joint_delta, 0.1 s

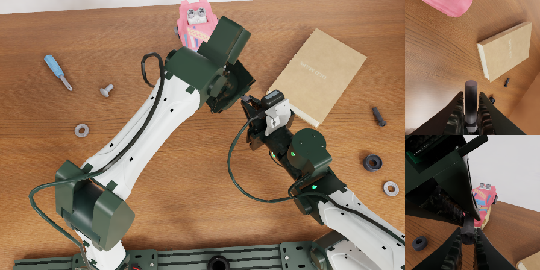R joints 25 65 19 38 -5 0, 321 -78 218, 86 50 -12, 50 -87 -1, 18. L joints -38 109 103 -57 10 -72, 351 -58 220, 27 -41 -87, 46 -74 49, 19. Camera 16 28 886, 33 -1 -94, -5 -100 -1

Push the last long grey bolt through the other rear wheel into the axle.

R498497500497494499491 L500501502498500500513
